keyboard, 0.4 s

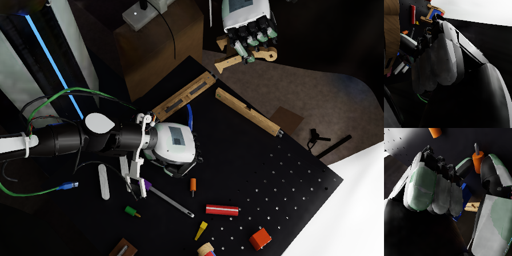R -49 903 317, 0 94 35, -100 0 -1, 11, tips 39 90 67, 39 54 72, 24 75 5, 40 72 -8, 55 70 -20. L 126 734 502, 0 94 -33, -7 -33 -94, 14, tips 19 -91 79, 18 -50 80, 14 -73 18, 31 -73 7, 48 -74 -3. Camera 913, 0 91 41, 100 0 0

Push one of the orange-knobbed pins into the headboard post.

R> r9 x10 L> a7 s3 i1 j2 x14
